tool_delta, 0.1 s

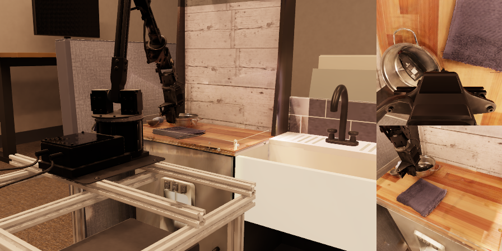R -42 178 1069, 12 98 16, -57 21 -80, 5. Camera 203, 0 18 98, 100 0 0

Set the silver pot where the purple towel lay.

R500495473501499500495
